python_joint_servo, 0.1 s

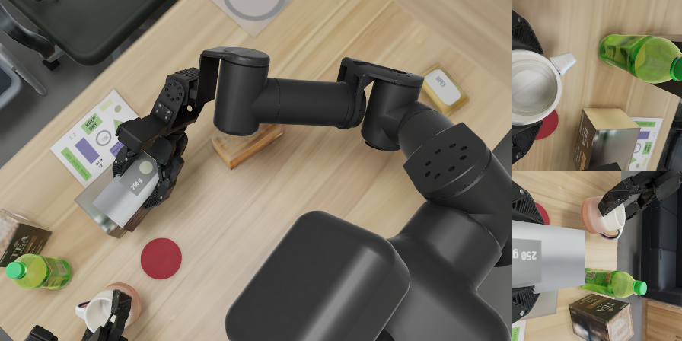R joints -32 -28 39 -110 -1 42 69, 418 48 195, -6 76 -65, 100 8 0, 68. L joints 28 37 21 -137 105 63 51, 310 238 134, 50 -26 -83, 5 -95 32, 79. Camera 130 21 1109, 16 -17 -97, -74 -68 0
right.servo_j([-0.557, -0.483, 0.673, -1.911, -0.025, 0.739, 1.210])
right.gripper.move(0.068)
left.servo_j([0.485, 0.640, 0.361, -2.393, 1.835, 1.103, 0.890])
left.gripper.move(0.079)

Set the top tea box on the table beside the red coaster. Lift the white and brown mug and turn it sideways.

right.servo_j([-0.471, -0.545, 0.633, -2.034, -0.036, 0.774, 1.188])
right.gripper.move(0.062)
left.servo_j([0.563, 0.557, 0.468, -2.401, 1.763, 1.130, 0.641])
left.gripper.move(0.038)
